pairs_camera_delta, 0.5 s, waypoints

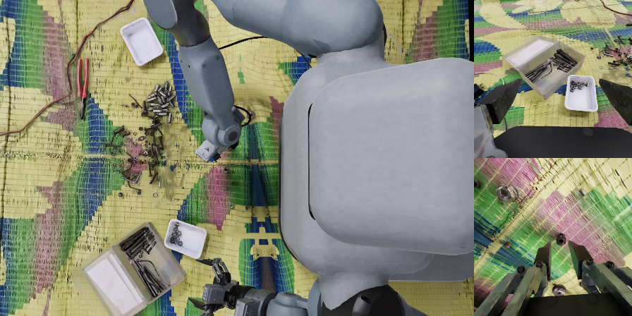R -37 -56 1327, 0 6 100, -75 -66 4, 25. L -119 324 1119, -79 -11 60, 18 -98 6, 101. Camera 1358, 0 -6 -100

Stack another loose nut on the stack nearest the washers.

R: position x=+54 y=+164 z=-22 rotation rx=-0.1 ry=-0.5 rz=-3.1 grip=+1 | L: position x=+0 y=+0 z=+0
